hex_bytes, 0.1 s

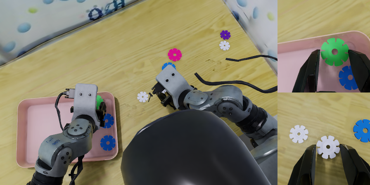R 67 677 203, -45 77 46, 72 1 70, 30. L -118 668 161, 5 77 64, 100 0 -9, 40. Camera 713, 0 96 28, 100 0 0

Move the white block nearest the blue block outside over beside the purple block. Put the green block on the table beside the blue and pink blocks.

7FF8478027D77FE830AA38338187DF7F180181C8AC
